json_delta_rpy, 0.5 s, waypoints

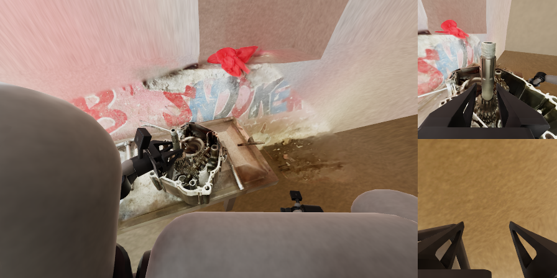R 290 -358 -269, 24 -20 -95, -14 -98 17, 89. L 373 164 155, 63 -77 -10, -77 -63 1, 38. Base. Camera 65 60 516, 69 0 -72, 0 -100 0

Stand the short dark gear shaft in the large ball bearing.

{"right": {"position": {"x": 0.0, "y": 0.0, "z": -0.1}}, "left": {"position": {"x": -31.9, "y": 39.4, "z": 9.1}, "rotation": {"roll": 0.1, "pitch": 0.0, "yaw": 0.0}, "grip": 0.44}}
